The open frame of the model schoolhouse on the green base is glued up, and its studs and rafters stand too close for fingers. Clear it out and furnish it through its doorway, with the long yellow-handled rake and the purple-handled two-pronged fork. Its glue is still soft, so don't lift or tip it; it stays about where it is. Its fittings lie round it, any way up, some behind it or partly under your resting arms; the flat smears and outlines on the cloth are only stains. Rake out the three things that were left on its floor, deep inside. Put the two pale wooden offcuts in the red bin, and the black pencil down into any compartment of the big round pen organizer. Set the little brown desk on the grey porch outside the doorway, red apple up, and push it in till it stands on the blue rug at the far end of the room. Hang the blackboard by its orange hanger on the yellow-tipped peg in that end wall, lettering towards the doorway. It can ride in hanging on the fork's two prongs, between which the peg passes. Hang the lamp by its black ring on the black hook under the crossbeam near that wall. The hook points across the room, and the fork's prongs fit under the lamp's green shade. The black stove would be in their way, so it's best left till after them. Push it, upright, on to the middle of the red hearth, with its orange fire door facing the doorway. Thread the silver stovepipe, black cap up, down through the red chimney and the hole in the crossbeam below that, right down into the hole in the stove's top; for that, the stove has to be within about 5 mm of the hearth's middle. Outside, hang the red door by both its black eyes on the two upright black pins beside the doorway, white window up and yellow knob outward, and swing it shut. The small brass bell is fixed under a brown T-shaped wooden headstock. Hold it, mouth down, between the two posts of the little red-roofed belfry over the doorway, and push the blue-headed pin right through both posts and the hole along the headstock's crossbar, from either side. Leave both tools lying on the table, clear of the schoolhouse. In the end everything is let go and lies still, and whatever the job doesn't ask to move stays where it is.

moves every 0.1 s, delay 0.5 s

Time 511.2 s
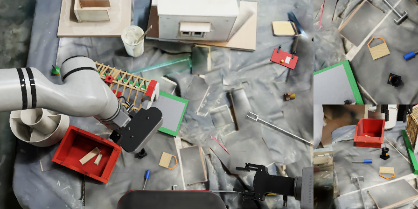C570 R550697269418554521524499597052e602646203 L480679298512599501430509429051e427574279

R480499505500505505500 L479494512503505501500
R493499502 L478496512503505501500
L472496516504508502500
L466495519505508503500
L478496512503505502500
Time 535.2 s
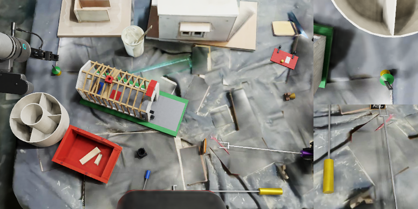C570 R605703286454589505510500599018e622620236 L420685354505592538401500512051e406591273

R497500500
hold
hold
hold
hold
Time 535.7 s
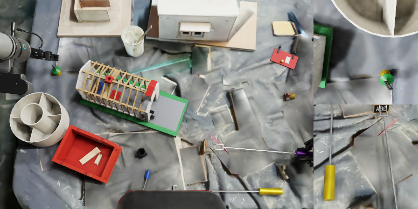C570 R602703287454589504508500600018e622620235 L420685354505592538401500512051e406591273

R496498499500501499490
R493497498500502498490
R496498498
R497499499
R495499501
R495499501
R495500501
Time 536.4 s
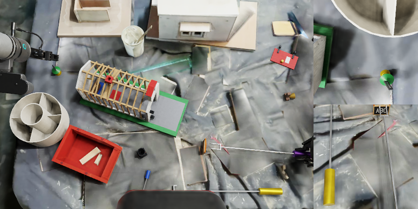C570 R600702286455589504510500600018e622620234 L420685354505592538401500512051e406591273

R494500500
R494500500
R497501500
hold
hold
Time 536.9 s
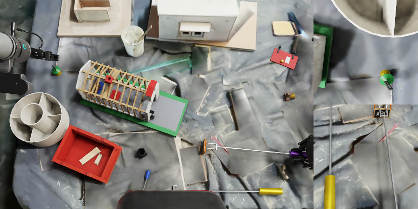C570 R597702286455589504510500600018e622620232 L420685354505592538401500512051e406591273

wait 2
R500497500
R501495500
R501492500
R500491500
R500488500
R500486500
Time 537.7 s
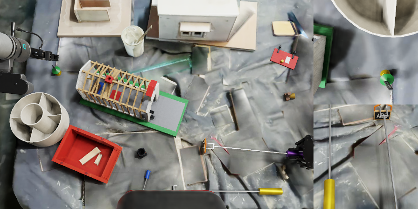C570 R596702286455589504510500600018e622620232 L420685354505592538401500512051e406591273

R493487503500501500490
R486489505500503500490
R478492508501504500490
R474495510501505500490
R472497511500505500490
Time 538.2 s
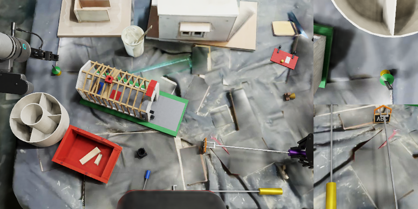C570 R595697286455589504510500600018e623618232 L420685354505592538401500512051e406591273

R471497511500505500490
R470496512501504500490
R471497511501504500490
R473497511501504500490
R477497509501503500490
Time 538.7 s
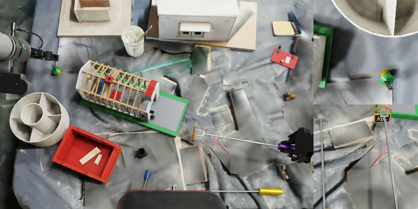C570 R584694290456589508519501598018e623617232 L420685354505592538401500512051e406591273

R481497508501502500490
R489498505
R491499504501501500490
R491499503
R490498504500501500490
